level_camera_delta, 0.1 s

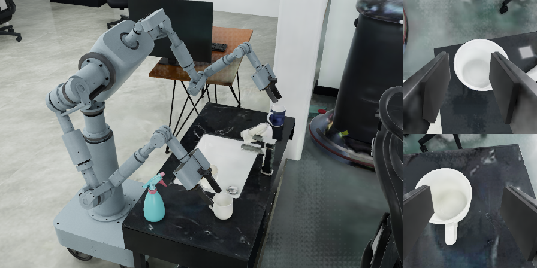R 45 1086 1175, 59 76 -28, -44 1 -90, 66. L 387 1066 1884, 53 79 -32, -51 0 -86, 39. Camera 1206, 0 56 83, 100 0 0

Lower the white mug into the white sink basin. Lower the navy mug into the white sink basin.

R500500500500499500499 L501502504500499500501
